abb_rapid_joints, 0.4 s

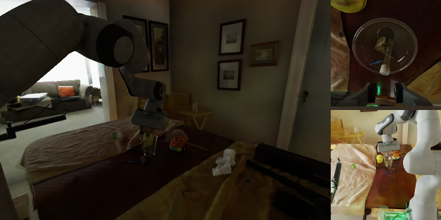R joints 4 50 23 -84 -15 95 55, 540 216 141, -55 -19 -82, 35 -94 -1, 27. Camera 117 -427 480, 64 72 -27, 75 -66 0
MoveAbsJ [3.5,50.1,23.2,-83.8,-14.9,94.7,55.1], vmax, fine, tool0;
g_MoveTo 27.1;

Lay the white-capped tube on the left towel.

MoveAbsJ [3.6,52.5,22.9,-82.9,-14.5,96.4,57.2], vmax, fine, tool0;
g_MoveTo 27.5;
